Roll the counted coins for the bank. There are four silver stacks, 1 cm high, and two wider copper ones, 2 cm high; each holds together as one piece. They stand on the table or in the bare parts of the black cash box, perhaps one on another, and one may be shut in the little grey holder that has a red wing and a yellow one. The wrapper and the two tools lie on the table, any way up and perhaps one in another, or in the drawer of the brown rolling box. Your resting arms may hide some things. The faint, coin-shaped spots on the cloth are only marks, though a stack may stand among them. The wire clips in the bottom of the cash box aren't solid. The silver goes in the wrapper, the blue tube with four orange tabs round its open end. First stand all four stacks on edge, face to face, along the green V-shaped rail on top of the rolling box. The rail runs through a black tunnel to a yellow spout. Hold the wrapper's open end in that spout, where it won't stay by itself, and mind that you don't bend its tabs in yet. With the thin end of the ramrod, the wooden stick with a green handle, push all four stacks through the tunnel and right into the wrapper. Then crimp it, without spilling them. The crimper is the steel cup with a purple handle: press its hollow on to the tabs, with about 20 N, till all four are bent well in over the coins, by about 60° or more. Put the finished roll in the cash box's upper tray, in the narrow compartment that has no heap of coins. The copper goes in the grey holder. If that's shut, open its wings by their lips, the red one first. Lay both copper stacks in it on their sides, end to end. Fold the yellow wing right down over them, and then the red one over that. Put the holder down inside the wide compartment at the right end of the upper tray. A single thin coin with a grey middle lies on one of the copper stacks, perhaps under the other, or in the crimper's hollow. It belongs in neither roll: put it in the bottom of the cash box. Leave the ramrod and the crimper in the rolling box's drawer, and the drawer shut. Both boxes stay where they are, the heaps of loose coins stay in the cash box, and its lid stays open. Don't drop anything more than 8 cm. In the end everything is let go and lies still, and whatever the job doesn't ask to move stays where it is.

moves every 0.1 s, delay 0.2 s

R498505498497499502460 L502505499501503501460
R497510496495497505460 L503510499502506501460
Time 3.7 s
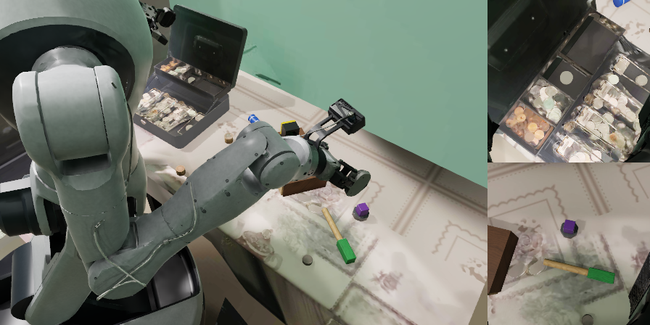C548 R555651382573555540550498413115e446649328 L445652521581559496496497400114e342612468

R495518491490495509460 L507520498504513502460
R493524486485493513460 L509528498506518504460e507495534
R492528485483492515463 L513534498507521504460e506478553
R493529485482492515478 L511541494508525506471
R493527486483492514492e533489479 L510545493508526508486
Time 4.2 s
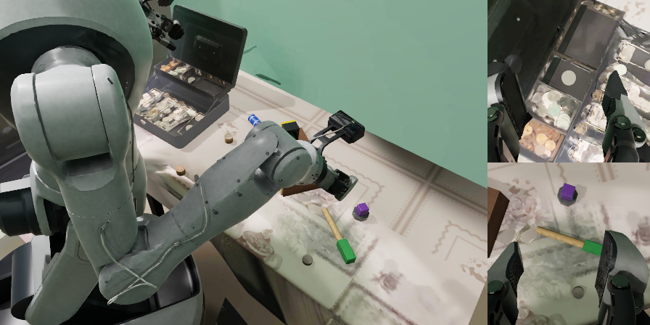C548 R551662378556575534559493419048e453647323 L450662521576562482472507404047e347610479

R494524487485492512500e546471449 L512542495508526507500e530483555
R495524484484493512500 L511537496507523506500e532481550
R497525478482493511500 L508533498506520505500
R497523480483493511500 L505523498504514504500
R496523481483493511500e546456481 L504515500503509503500e521482524
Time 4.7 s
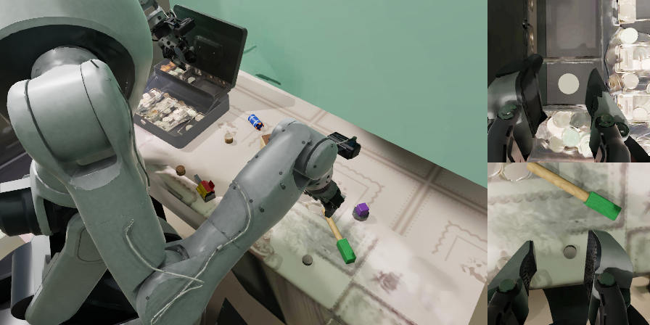C548 R545677372530594518572490431040e473636308 L455682518557573462433514427033e357601503

R498522481484493511500 L503507500502504501500e514479519
R499520481485493511500 L497503500
R497521484485493511500e536468509 L497502499
R497522484484493511500 Le507484510
R498522484484493511500 Le509480512
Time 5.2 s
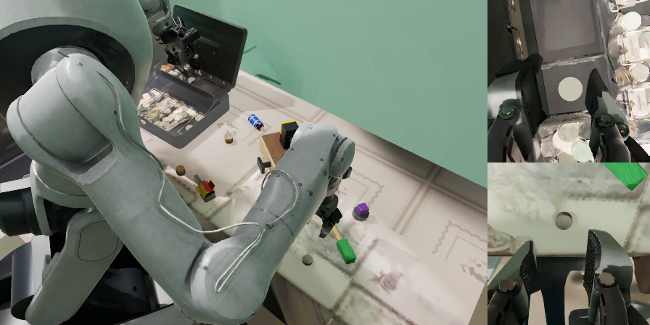C548 R540691364504600492583492445040e494618306 L456686518553576461428515432033e365594512

R497522487485493512500 L496502499
R497521488485493512500 L497502498
R497521488485493511500 Le506489506
R498515492489494508500 Le508486508
R499510495493496505500 L497501499
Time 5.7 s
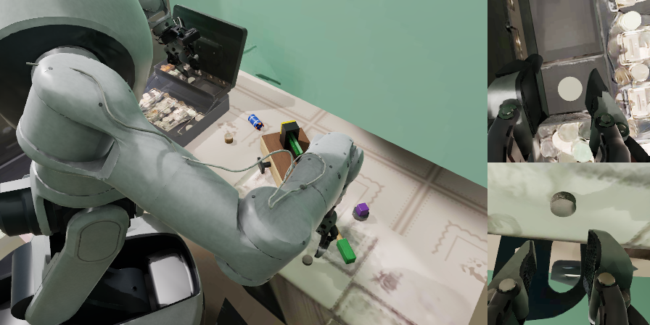C548 R536703357485593466590499457040e506610318 L456686518553576461428515432033e367590515

R501504498496498502500 L498501499
hold
hold
hold
hold
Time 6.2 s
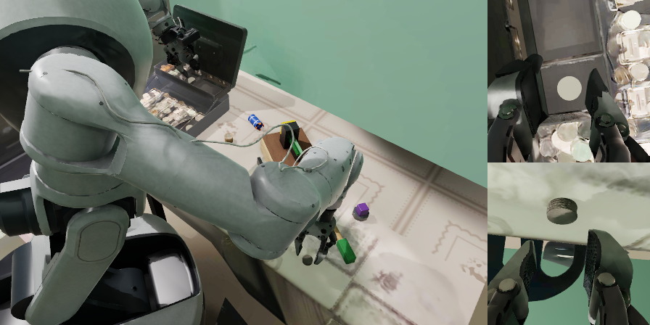C548 R536705356483591461591499459040e508609325 L456686518552576461428514432033e369587516

R501503501
R501506501
R500506501
R499507501e505492507
R499508501e507490508
R503503499
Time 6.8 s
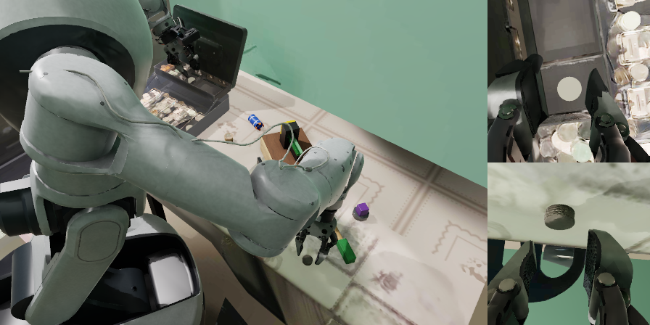C548 R536707357482591462591500459040e509609326 L456686518552576461428514432033e369587516

R503504500
R501507501
R500506500e504493507
R498507500e505492508
R503505498
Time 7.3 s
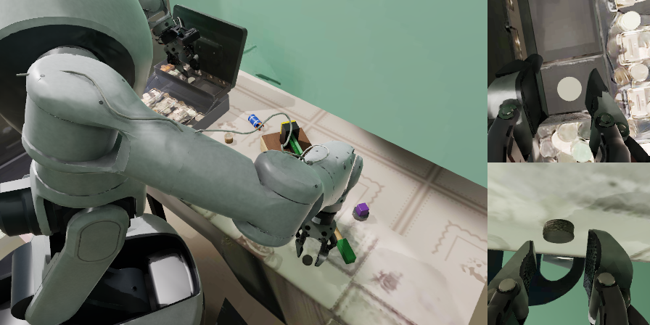C548 R536710357482591462591501459040e510607329 L456686518552576461428514432033e369587516

R502505500
R500504501
R499505500
R499505500e503494506
R500500500
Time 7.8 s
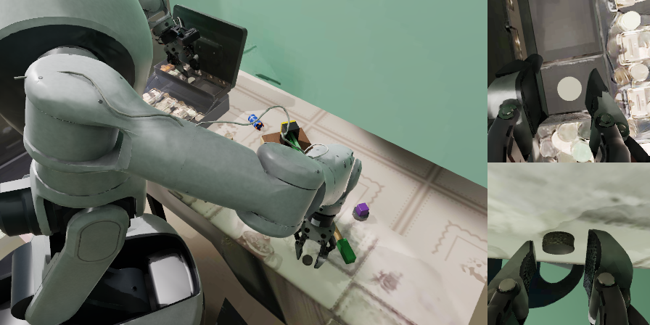C548 R537711357483591461591499459040e511606332 L456686518552576461428514432033e369587516

R500500500500500500500
R499500500
hold
L500502500
L500504500
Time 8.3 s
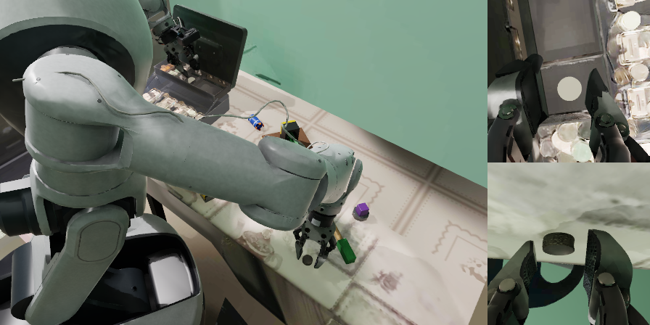C548 R537711357483591461591500459040e512604333 L456686518552576461428514432033e369587516

L500505500
L500504500e506497504
L501504500e506497504
L499505500
L500505500
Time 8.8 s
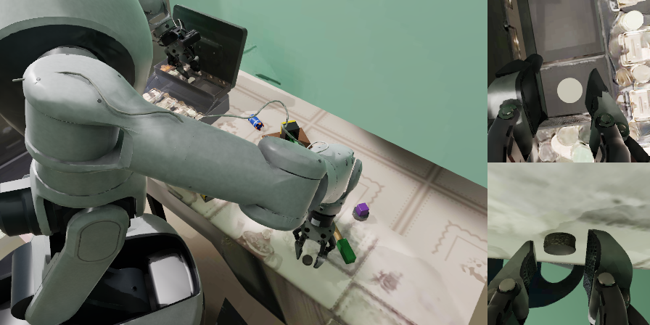C548 R537711357483591461591500459040e512604333 L456688518552576461428514432033e370588517

L500504500
L500504499
L500505499
L500505499
L500503499e504499502
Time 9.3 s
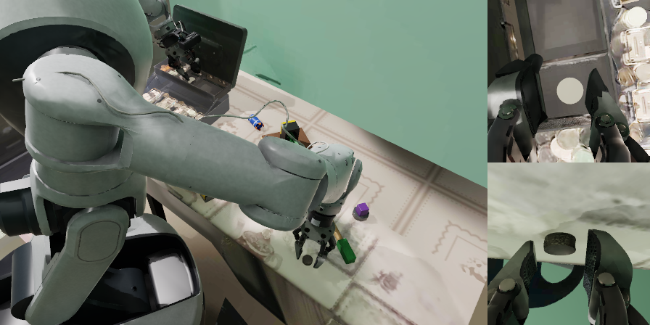C548 R537711357483591461591500459040e512604333 L456690518552576461428514432033e371589517

L499503499e504499502
L499505500
L500506500
L500503499
L499502499
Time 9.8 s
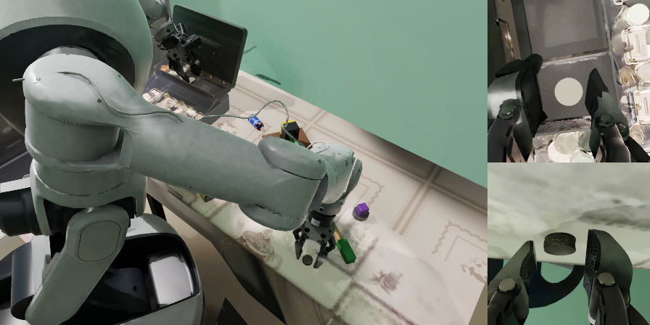C548 R537711357483591461591500459040e512604333 L456692518552576461428514432033e371591517

L499503499
L499505499
L500504499e504501501
L500503499e504499502
hold
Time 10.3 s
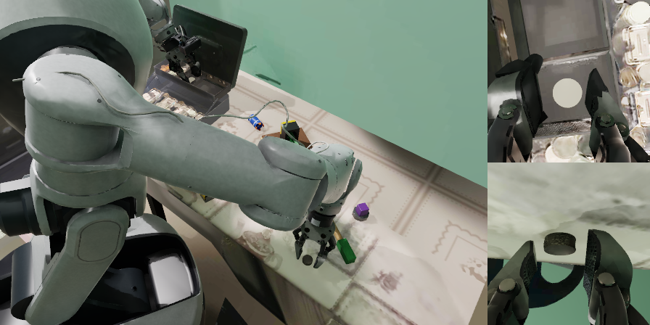C548 R537711357483591461591500459040e512604333 L456693518552576461428514432033e371592516

L500500500
hold
hold
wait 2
R500500500500500500469 L500500500500500500484
R500500500500500500469 L500500500500500500484
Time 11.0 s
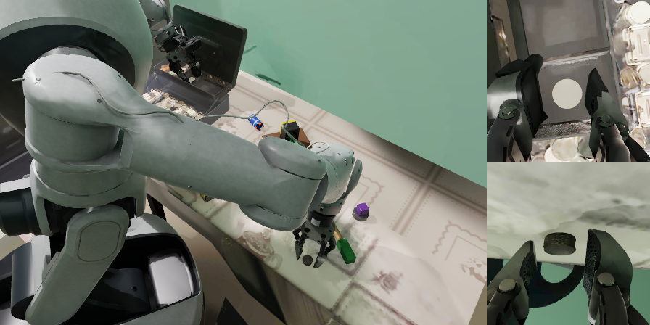C548 R537711357483591461591500459034e512604333 L456693518552576461428514432029e372592517

R499500501500500500481 L499501500500500500490
R499500501500500500487 L499501500500500500494
R499500501500500500487 L499501500500500500494
R500500501500500500487 L499501500500500500494
L499501500500500500504
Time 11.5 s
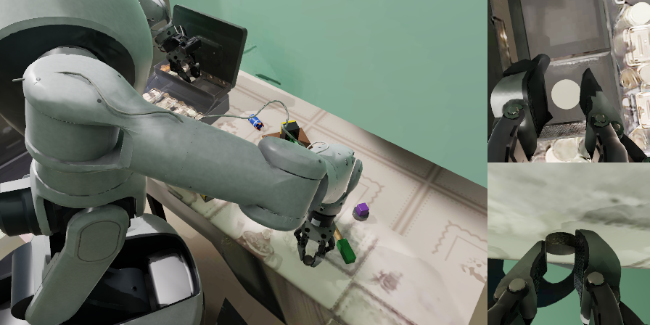C548 R537711357483591461591499458022e512604332 L457693518552576461428515432023e372592517

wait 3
R499492500 L500495500498502498500
R498485500 L500490499495503495500
R500480505504498500490 L501485500493504491500
R501479511508497499490 L501481500492506489500
R502481524515495499490e503477483 L504480493494510490500
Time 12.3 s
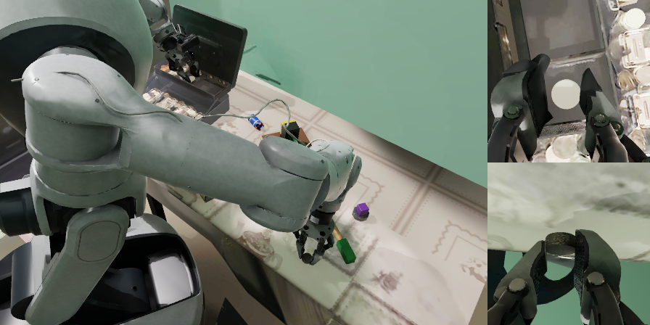C548 R536707358483591463591501459022e512601330 L456690517556569453426515434023e372592517

R502483534521493498490e502479481 L508479486496514491500
R502482540524491497490 L514479472498518491500
R500482543526491498490 L518480464499519491500
R500482545527491498490 L522488452500513495500
R501482545527492498490 L524498447502506499500
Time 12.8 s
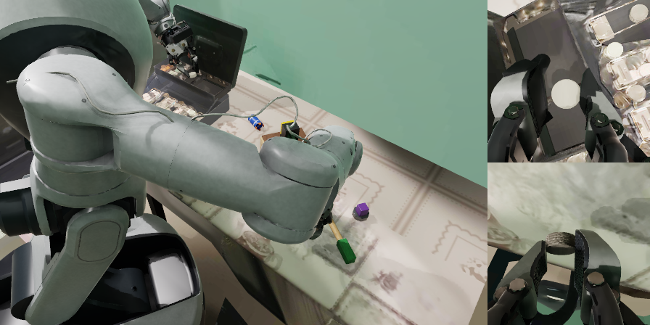C548 R536699377488599498596511475022e512594320 L459681507550557434414524455023e374596516

R500482545527491498490 L523505439501502501500
R499484545527491498490e492512486 L524509437501499502500
R498485544527491498490e492516490 L524510435501498503500
R497485544528492499490 L525508435501498503500e505530486
R498486542526492499490 L525508435502497502500e510532485
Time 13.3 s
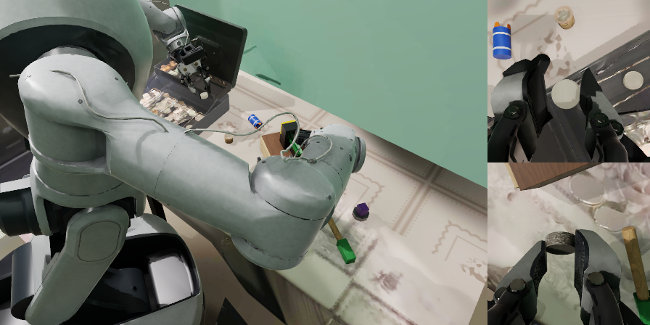C548 R536690402488588546599513499022e510596314 L471686479546562437412523458023e375606512

R499487541525492499490 L525509435502498502500
R498488541524492499490 L525508434501498503500
R498489539522492499490 L526508435501497503500
R497491535520493499490 L526507434501498502500
R498492533518494499490 L525508435501498503500e529534467
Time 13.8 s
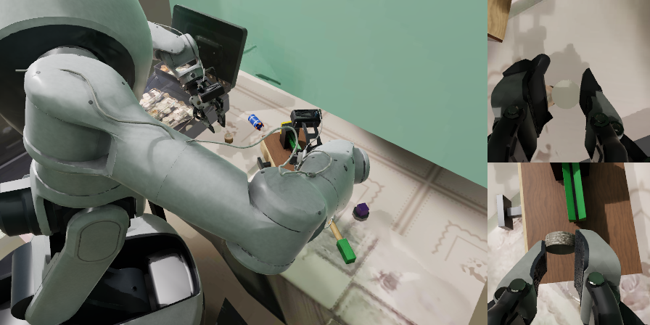C548 R535681425480556580598505521022e508605319 L484694444545570444413518453023e383626498

R498499523512496499490 L526509436501497503500e532531465
R498505515507497500490 L525510437502497503500
R498505507503498500490 L521509444502498503500
R500502503 L518507452501499502500
L513509472
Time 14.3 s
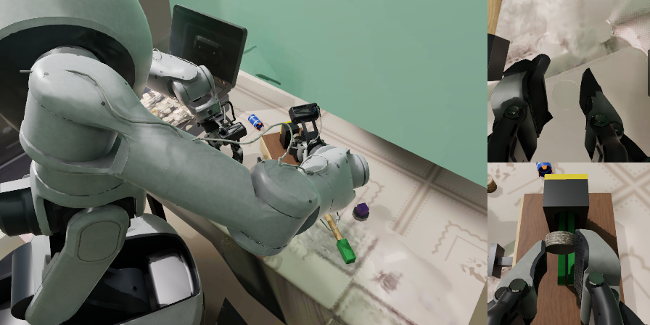C548 R535681434475542587596500527022e508611327 L495700415543575450415515449023e395640481

L508511485500500501500
L506514497
L505514499
L504514502
L503512501
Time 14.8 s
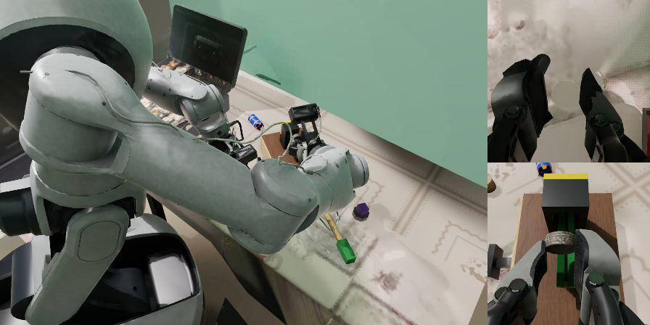C548 R535681434475542587596500528022e508611328 L498707409542576450415514449023e402643474

Re503495501 L503506501
Re503495501 L502501500
hold
hold
hold
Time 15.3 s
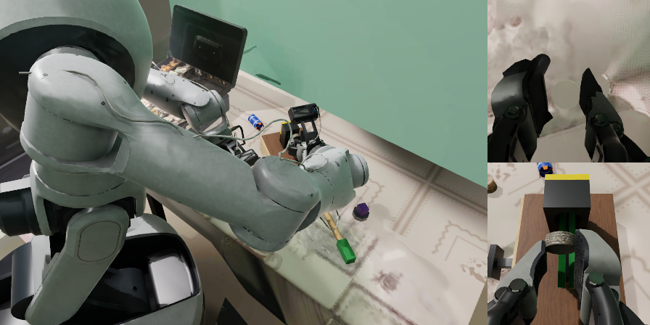C548 R534681434475542587596500528022e509610328 L499710409543575450415514449023e403643474

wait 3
R500504500 L500501501500500500516
R501508501 L500501501500500500516
R501511501500501501490 L500499501500500500511
R499512502 L501498500
R498509502 L501498500
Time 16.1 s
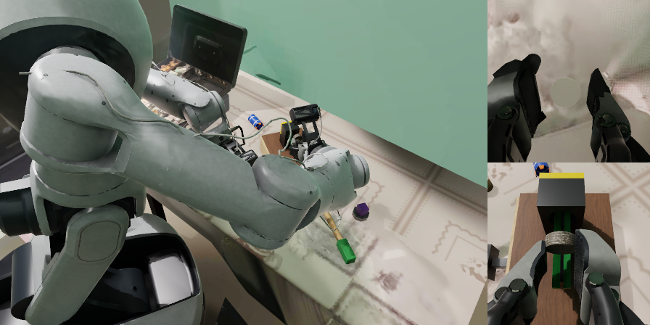C548 R536682435476542588596500527022e509611330 L499710409542576450415514449037e403643474

R497506503 L501498499
R497504503 L501498499
R497504504 L501498500
R498503502 L501498500
R498502500e502496501 L501498499
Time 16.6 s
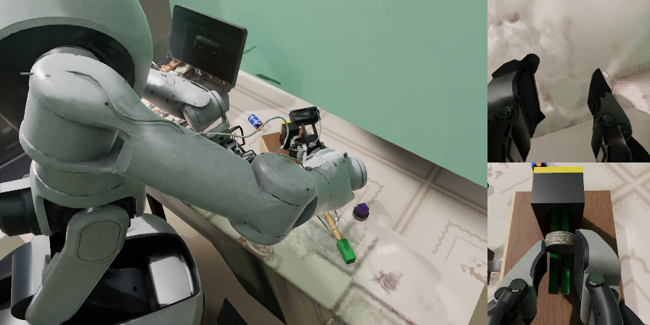C548 R535685436476542588596500527022e508612332 L499710409542576450415514449037e403643474

R499502499e502496500 L501498499
L501498500
L501498500
L501498499
L501498499
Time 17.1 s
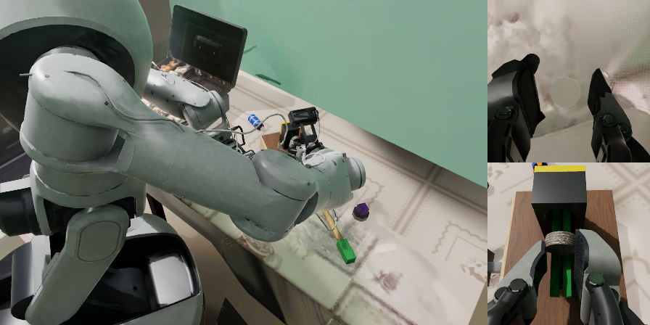C548 R535685436476542587596501527022e509612333 L499710409542576450415514449038e403643474

L501498500
L501498500
L501498499
L501498499
L501498499
L501498500
L501498500
L501498499
L501498499
L501498500
L501498500
L501498499
L501498499
L501498500
L501498500
L501498499
L501498499
L501498500
R500500500500500500514 L500491499
R500499500500500500513 L499483498
R500500500500500500509 L497475499500499499500
L495472502500499500500
R500494497 L488470515502497504500
R501488495 L482469528505495506500
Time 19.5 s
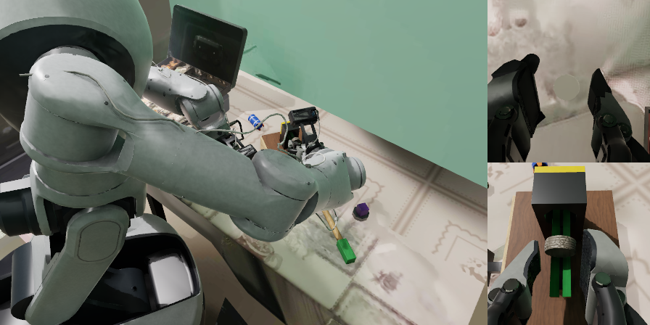C548 R535685437476542587596500527033e509611332 L497702410542577452415514448038e400643475

R501485491498500499500 L477470538506493507500
R499484489497500498500 L472472543506492509500
R489489487491499494500 L470481549507492510500
R479496485484497492500 L469488551507492509500e476489516
R467496483479495490500e504471479 L467495553508492509500e476486519
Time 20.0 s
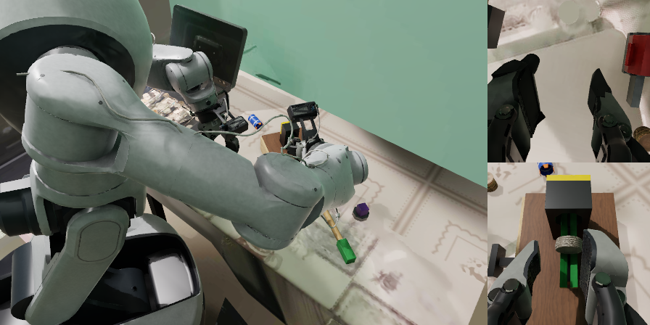C548 R533680432477550584596499527033e510605326 L484690430533588466421506440038e390639481

R464497481476494488500 L466497553508492510500
R460496480476493488500 L466501554508492510500
R461496481476493488500 L467503554508492510500
R462500482475493488500 L467512551508492510500e486472532
R464504485475493488500 L469518550508492510500e489471532
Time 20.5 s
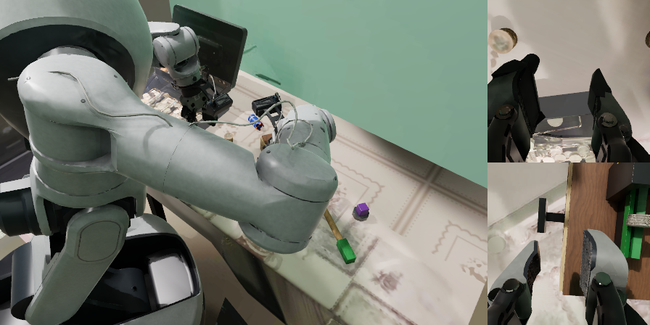C548 R516681422485585551592494538033e513594322 L466690457519597483430501429038e380632491

R468515489475493488500e507504540 L472524542507495509500
R474525491475492488500e505513551 L479526531505495507500
R475534494475493489500 L489523515502497504500
R479538494474493489500 L497519505e504496506
R481537496476493490500 L500510498e505494509
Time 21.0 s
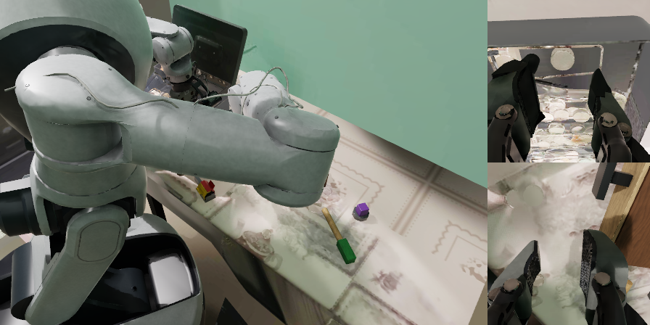C548 R504690414504600506586494550033e514594340 L454702476507600495438500422038e376623499

R483534497479494490500 L500502501
R486525498485496493500 L502499499
R489517499490498496500e486501537
R495508499495499498500e493494522 Le502495506
Le502495506
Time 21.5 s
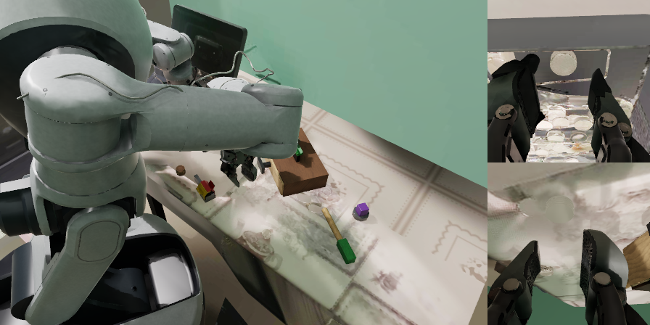C548 R497704411518595474582500557033e509601364 L454705476506600495437500422038e377622501

hold
hold
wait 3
L500501500
L500503501
L500505501
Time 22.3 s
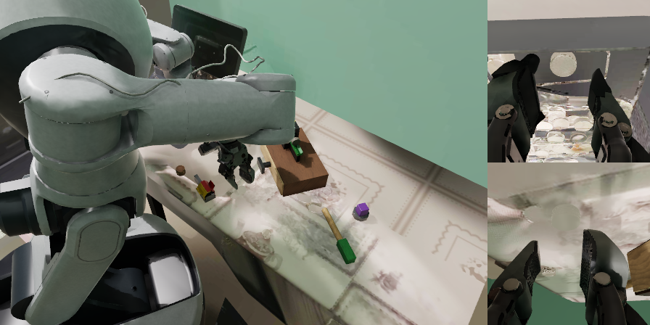C548 R497705411520594473581499559033e508600369 L454704475507600494437500422038e378621503

L500505501
L500504500e504496505
L500504501e504496506
L500505502
L500504501
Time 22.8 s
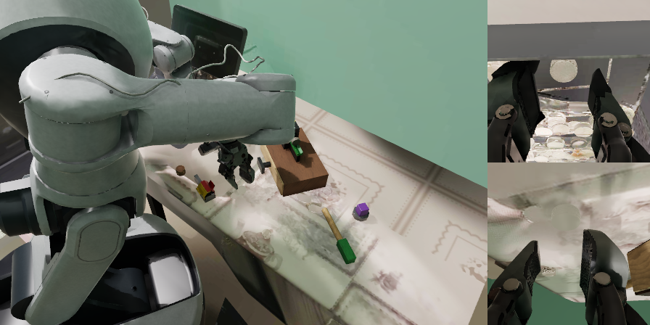C548 R497705411520594473581499559033e508600369 L454707476507600494437500422038e379621503

L500504500
L501505500500501499500
L500506500
L499504500
L499504499e504498503
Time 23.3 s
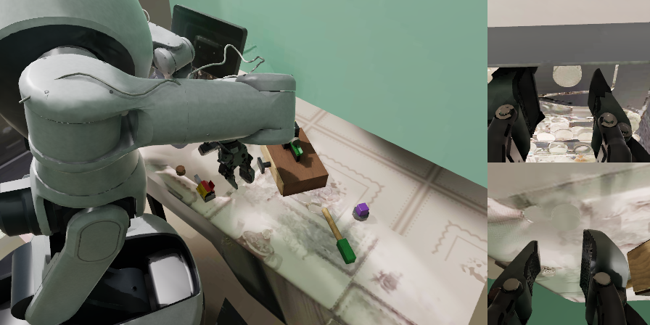C548 R497705411520594473581499559033e508600369 L455709476508600495437501422038e379621504

L499505499e504499503
L499505501
L500505501
L500504500
L500504500
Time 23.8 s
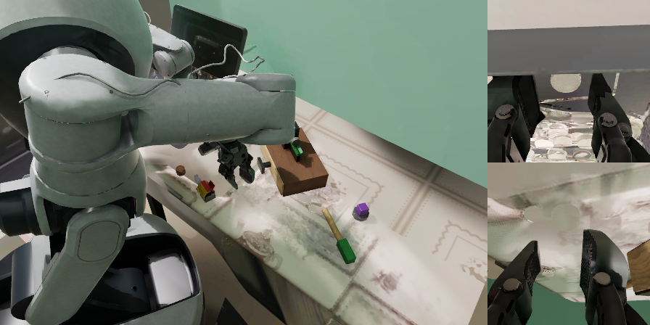C548 R497705411520594473581499559033e508600369 L454711476507600495437500422038e380621504

L500504500
L500500500
L500500500
hold
hold
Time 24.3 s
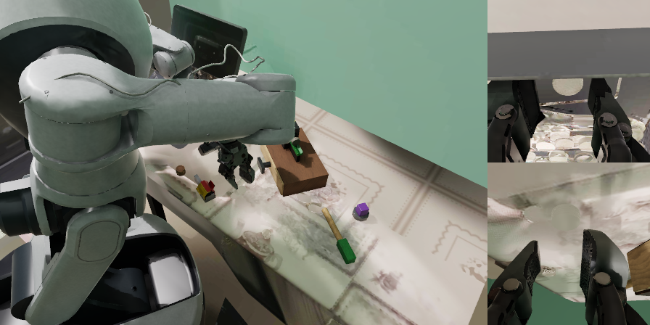C548 R497705411520594473581499559033e508600369 L455711476508600494437501422038e380621504

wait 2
L500500500500500500471
L500500500500500500471
L500500500500500500482
L500500500500500500487
L500500500500500500487
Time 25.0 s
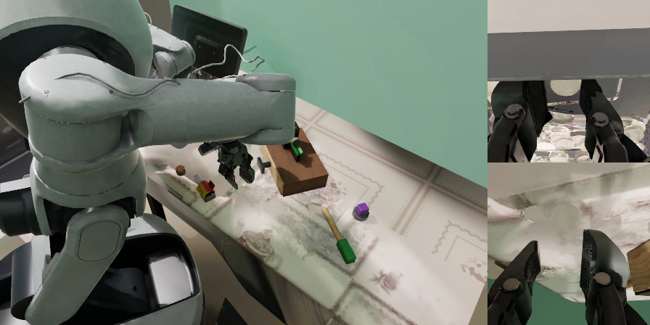C548 R498705411520594473581499559033e508600369 L455711476508600494437501422023e380621504

L500500500500500500487
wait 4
R500503500500500500506
R501506501500500500506
R500507501
R498508501e497493511
R498508501e497491513
R503505501
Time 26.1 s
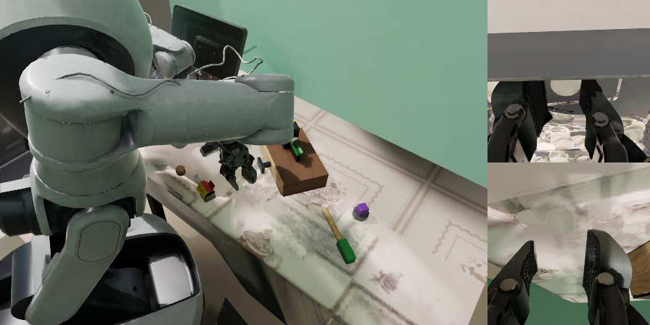C548 R497707411519594473582500558039e507601370 L455711476508600494437501422023e380621504

R502506501
R500507500
R498507500
R497506500e497497507
R497506500e497496508
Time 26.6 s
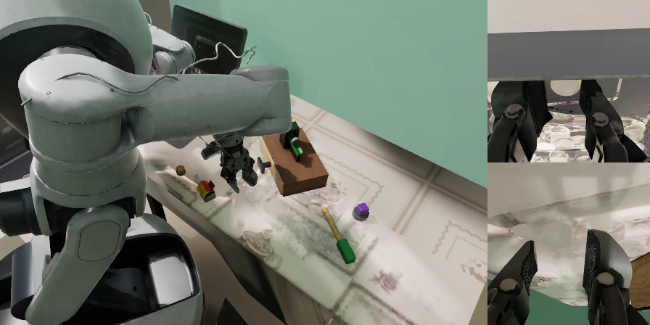C548 R499710412520594473581499558039e506599374 L455711476508600494437501422023e380621504

R500504500
R500504500
R500500500
hold
hold
